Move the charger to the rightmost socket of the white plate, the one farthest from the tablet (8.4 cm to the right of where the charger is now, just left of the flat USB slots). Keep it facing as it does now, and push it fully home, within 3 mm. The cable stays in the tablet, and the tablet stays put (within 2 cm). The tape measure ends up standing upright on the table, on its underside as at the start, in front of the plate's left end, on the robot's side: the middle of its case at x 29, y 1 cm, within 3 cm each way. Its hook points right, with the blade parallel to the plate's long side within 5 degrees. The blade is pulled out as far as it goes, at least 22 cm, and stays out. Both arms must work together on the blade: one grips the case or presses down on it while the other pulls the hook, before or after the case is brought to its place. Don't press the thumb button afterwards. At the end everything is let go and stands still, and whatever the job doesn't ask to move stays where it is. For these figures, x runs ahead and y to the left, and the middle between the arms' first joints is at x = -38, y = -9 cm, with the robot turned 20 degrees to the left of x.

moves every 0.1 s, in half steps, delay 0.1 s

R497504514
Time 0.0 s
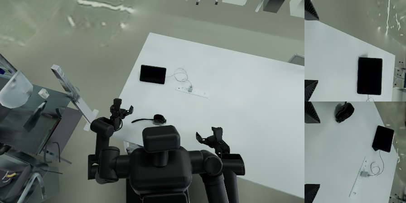C560 R580791368473557578595501532108e581748234 L445794416511559580599499487108e420783299

R497508530500504500500
R490514560500510500500e555542552
R484520581500512500500e566560579
R478526603500514500500
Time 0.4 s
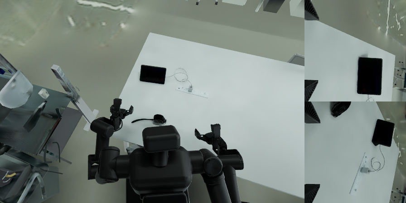C560 R580794376478558579597501526108e587755243 L445794416511559580599499487108e420783299

R477526623502520501500
R472522633504522502500
R471524635504524502500e473588649
R474526634504526502500e461568641
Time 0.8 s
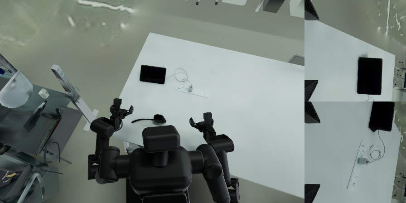C560 R578802399493559580600500509108e589775268 L445794416511559580599499487108e420783299

R475530631502524501500
R476534629501526503500
R476536629501526503500
R479538628501524503500
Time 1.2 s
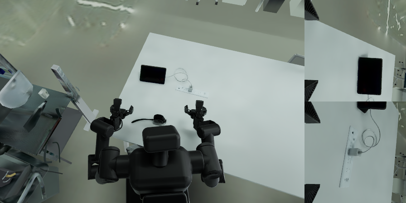C560 R576810424510559580599500488108e579785295 L445794416511559580599499487108e420783299

R484540626502524501500e465494616
R490544624500522500500e479482615
R496550621498518499500
R501544606500510500500
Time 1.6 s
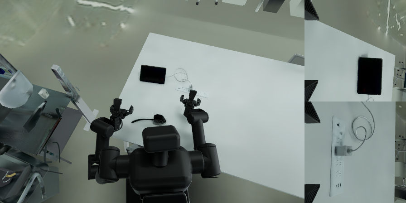C560 R574818446522559578596500473108e571785315 L445794416511559580599499487108e420783299

R501540588
R509530558e518470558
R506520537e524476541
R509508518
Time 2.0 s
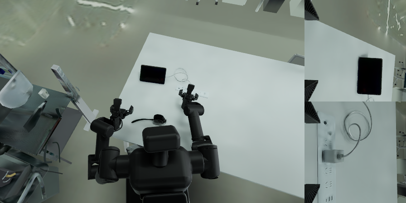C560 R575827464525559577595501468108e569779332 L445794416511559580599499487108e420783299

R502502505
hold
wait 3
R503506508500502500488
R504512515500502500488
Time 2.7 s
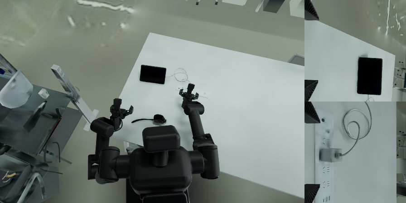C560 R576828466526559577595500468107e571777335 L445794416511559580599499487108e420783299

R505520529500500500461
R510528543500500500466e503466548
R512528544500500500467e502460555
R515522541499500497482
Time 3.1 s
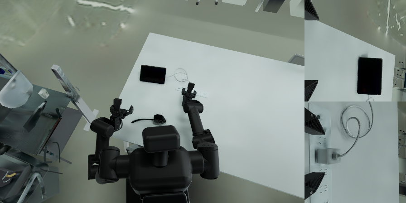C560 R578833472526559577594501467071e570773341 L445794416511559580599499487108e420783299

R509518531498500499492
R503514526
R502508519
R501506512
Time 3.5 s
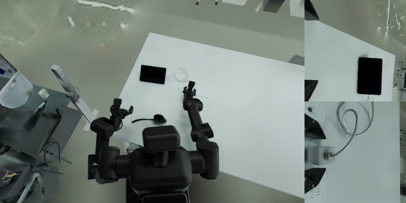C560 R580837477526559576595500467059e568767349 L445794416511559580599499487108e420783299

R498502508
hold
R496498503
R496498500
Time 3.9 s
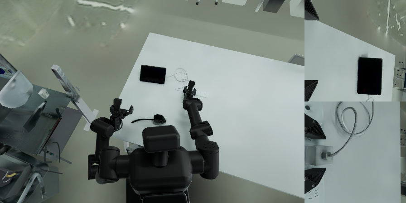C560 R581838479526559576594500467059e566764352 L445794416511559580599499487108e420783299

R496498500501500498460
R498500499500500500460
R499504497500500500460e509498500
R501502498500500500466
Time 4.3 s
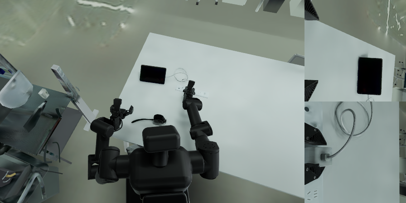C560 R580837479527559577594500467035e566764352 L445794416511559580599499487108e420783299

R501502498499498497466
R501502498498500499466
hold
hold
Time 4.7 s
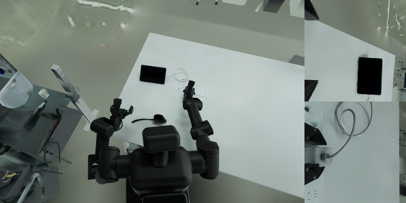C560 R580837479526559577595500467035e567764352 L445794416511559580599499487108e420783299

hold
hold
hold
R501492503
R503484508
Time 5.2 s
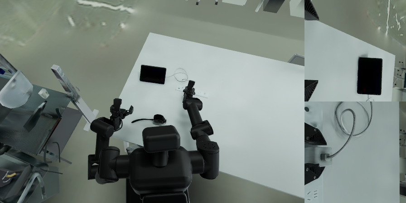C560 R580837479526559576595500467035e567764352 L445794416511559580599499487108e420783299

R502472510
R503462508
R505460503
R511474492
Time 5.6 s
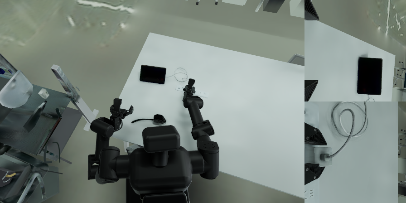C560 R580833480526560576595500467035e570764351 L445794416511559580599499487108e420783299

R529486486
R548490484e551508478
R568496480e557504475
R576496477
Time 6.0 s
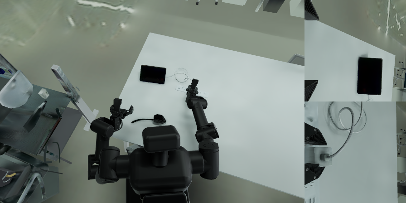C560 R587831477526560576594500467035e576767347 L445794416511559580599499487108e420783299

R562506479
R555510483
R534514490
R521516495
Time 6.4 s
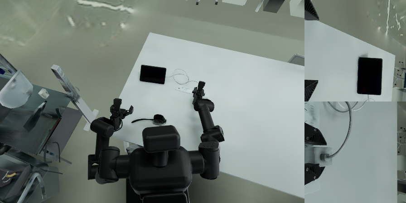C560 R598832473526559576595500467035e583767343 L445794416511559580599499487108e420783299

R505514498
R500512500
R496504503
R497498505
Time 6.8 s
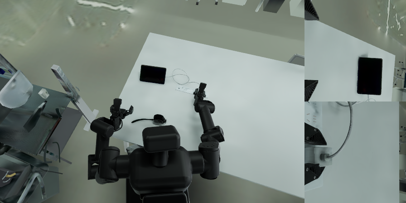C560 R600836472527560576594500467035e583768343 L445794416511559580599499487108e420783299

R497494505
R498494504
R498494504
R498496504
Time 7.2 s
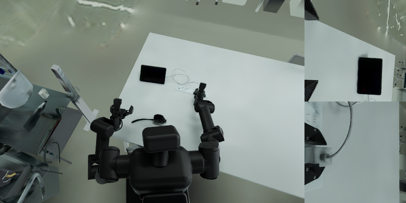C560 R600836472527559576594500467035e583768343 L445794416511559580599499487108e420783299

R501496503
R501496503
hold
hold
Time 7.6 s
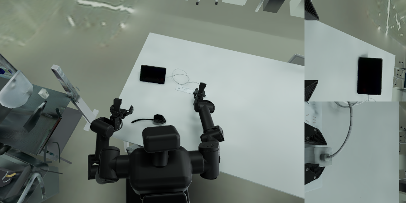C560 R600835472527559576594500467035e583767343 L445794416511559580599499487108e420783299

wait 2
R501504498
R501510498
R499518493
R496520489497500501490
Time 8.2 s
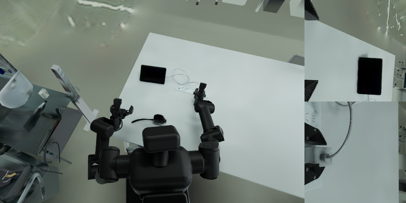C560 R601836472527559576594500467035e583767343 L445794416511559580599499487108e420783299

R495518488
R494522486
R495526484
R495530482495500502490
